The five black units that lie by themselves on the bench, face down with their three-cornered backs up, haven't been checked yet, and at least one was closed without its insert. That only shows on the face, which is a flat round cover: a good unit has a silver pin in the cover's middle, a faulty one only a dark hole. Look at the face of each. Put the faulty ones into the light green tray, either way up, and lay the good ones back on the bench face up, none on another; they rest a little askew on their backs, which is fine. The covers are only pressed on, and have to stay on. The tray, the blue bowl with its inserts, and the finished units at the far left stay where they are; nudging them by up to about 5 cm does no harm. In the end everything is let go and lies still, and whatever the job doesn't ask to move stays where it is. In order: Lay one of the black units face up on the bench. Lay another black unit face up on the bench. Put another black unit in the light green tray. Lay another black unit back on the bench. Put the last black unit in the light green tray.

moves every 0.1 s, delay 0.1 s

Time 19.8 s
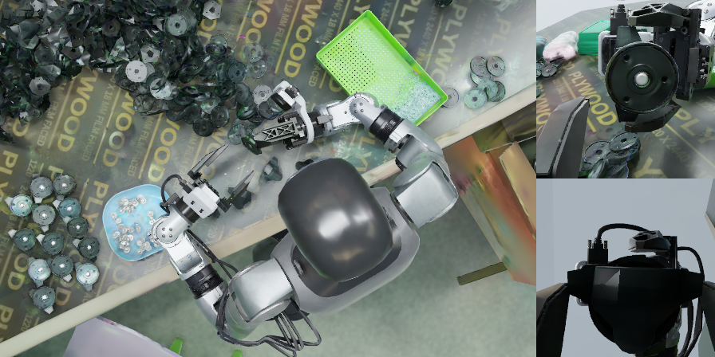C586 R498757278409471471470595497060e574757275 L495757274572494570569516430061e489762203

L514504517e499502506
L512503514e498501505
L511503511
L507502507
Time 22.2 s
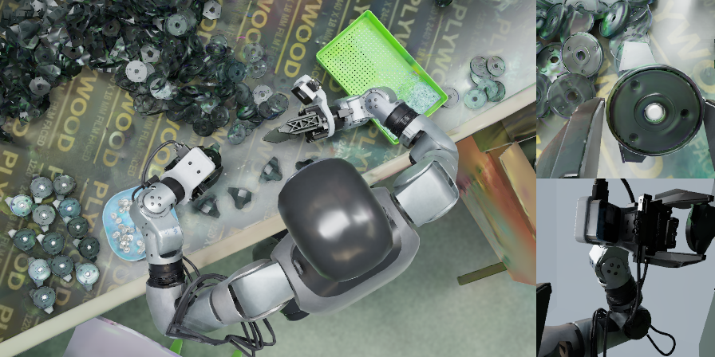C586 R508760282409470471469595497078e580755276 L479772275548573549569504428046e465746209

R501502500 L479538495471493521490
L483536493476494517490
L486532494481495514490
L491520496489496509490
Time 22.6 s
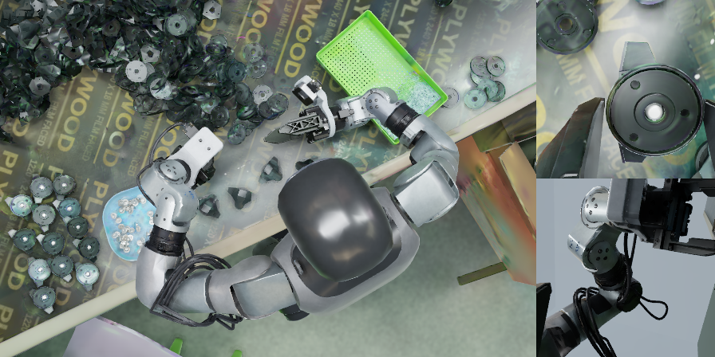C586 R508760282409471471470595498078e580755276 L475784274529592525571497430046e461742219

L491509499496497505490
L491501501500497503490
L493498503501498502490
L493497504502498502490
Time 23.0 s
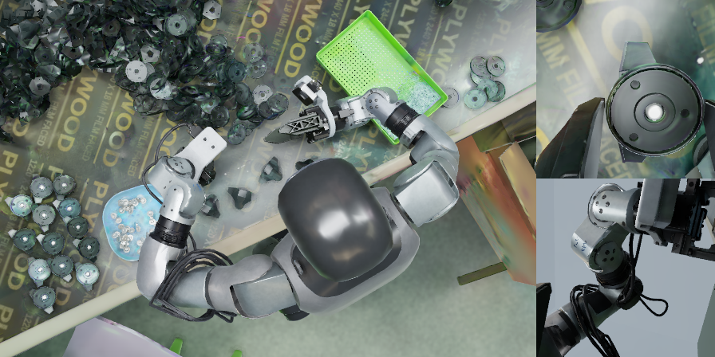C586 R508760282409471471470595498078e580755276 L475787273526594521572495431046e461742222

L493497504502498502490
L494497504
L496498502
L497498501
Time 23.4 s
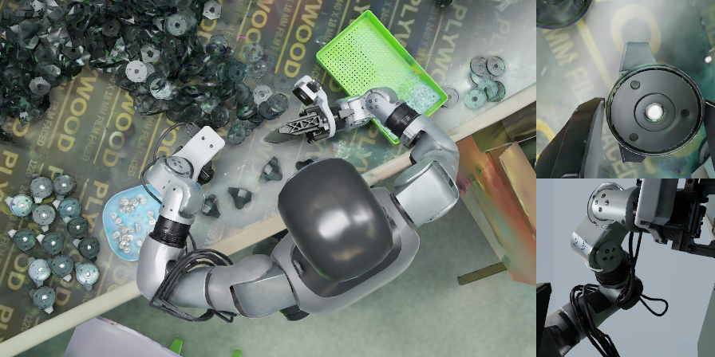C586 R508760282409471471470595498078e580755276 L474786274525594522573497432046e461742222

L498498501
hold
hold
hold
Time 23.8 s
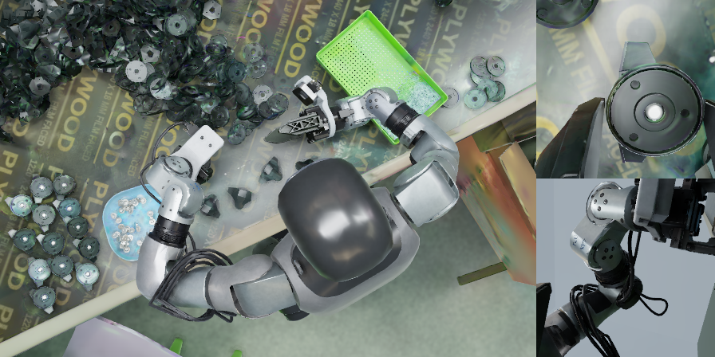C586 R508760282409471471470595498078e580755276 L473786274524594523573498432046e461742222

hold
L499508499
L498516498
L498522498
L500522500
L501518501
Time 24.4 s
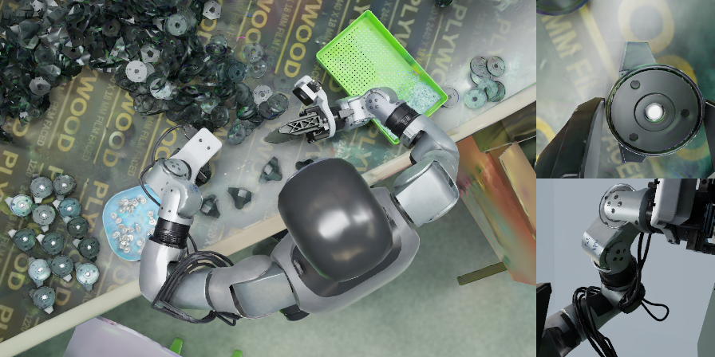C586 R508760282409471471470595498078e580755276 L472792274524594523574498433046e462744221

L503514501
L504510501
L504508500
L504506499499501500515
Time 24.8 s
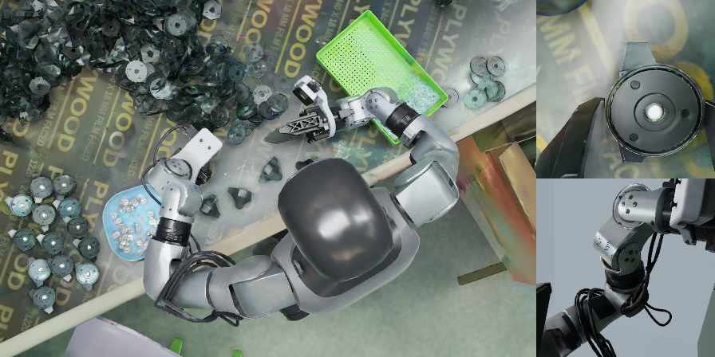C586 R508760282409471471470595498078e580755276 L472795274523594524574499432046e463746221

L504504499499501499515
L504503499499501499510
L503502500
L504491500
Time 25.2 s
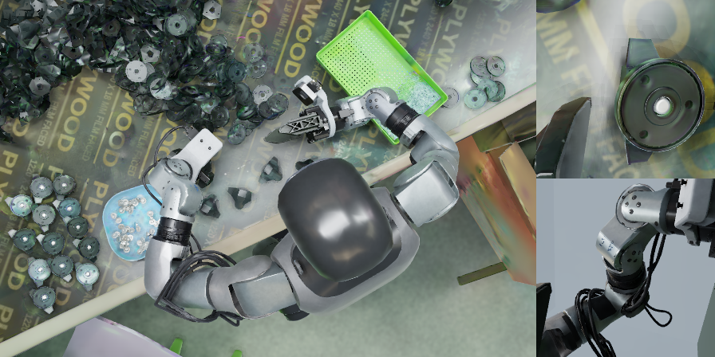C586 R508760282409471471470595498078e580755276 L472796274523595523574498432059e463745221

L504481500
L508472496500503499500
L511470492500504499500
L520474485500517497500
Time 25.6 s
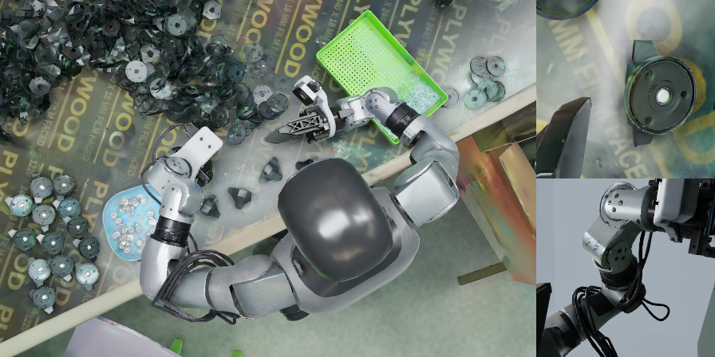C586 R508760282409471471470595498078e580755276 L472788274522595523572500430059e461742220

L525479480499528496500
L530487477500537496500
L533494475500541495500
L534501474499542495500
